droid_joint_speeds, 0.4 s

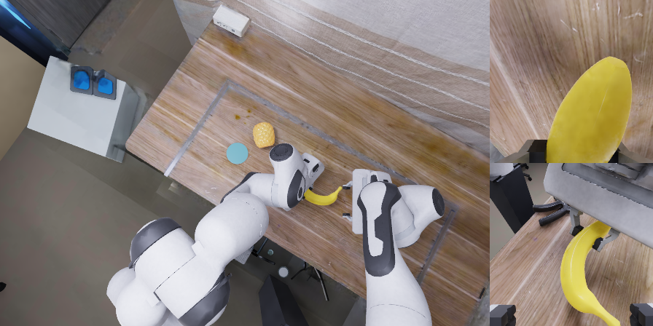R joints 23 19 -17 -114 37 114 -88, 546 -107 203, -24 46 -86, 89 46 0, 77. L joints -8 22 -12 -124 -46 141 -15, 516 11 124, -10 -52 -85, 98 -19 0, 31. Camera 356 156 1181, 13 9 -99, 51 -86 -1

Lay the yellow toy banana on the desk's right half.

[0.00, 0.00, 0.00, 0.00, 0.00, 0.00, 0.00, 0.01, -0.01, 0.00, 0.00, 0.00, 0.02, 0.01, -0.02, 1.00]
